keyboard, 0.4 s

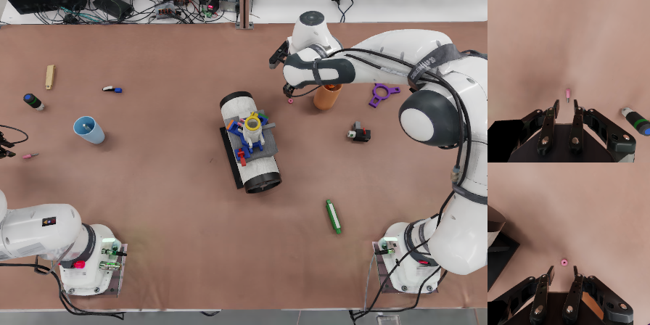R 189 966 664, 1 100 0, 58 0 82, 43. L -841 952 410, 11 99 4, -39 1 92, 32. Camera 1038, 0 94 35, 100 0 0

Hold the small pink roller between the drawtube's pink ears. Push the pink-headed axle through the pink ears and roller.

R> x1 L> a2 f3
